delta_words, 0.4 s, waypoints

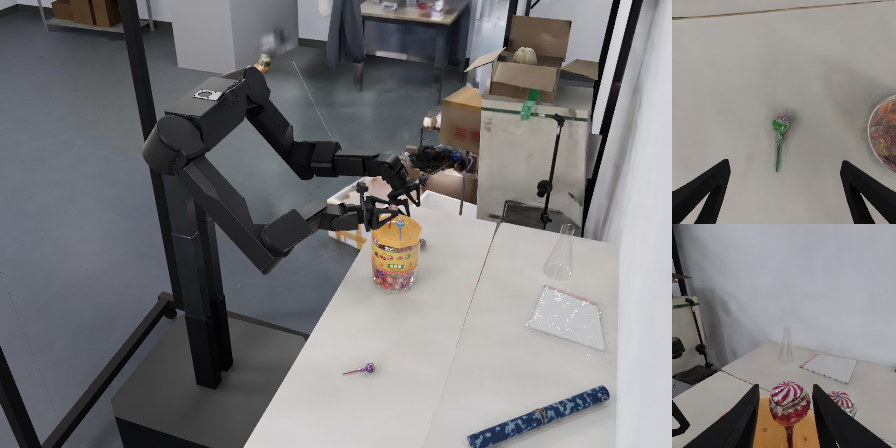R 167 1035 1588, 99 -9 12, 12 0 -99, 41. L 255 1178 1806, 47 85 -25, -47 0 -88, 84. Camera 1318, 0 56 83, 100 0 0

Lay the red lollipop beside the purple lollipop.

R right 1 near 1 close 5 L right 0 open 1
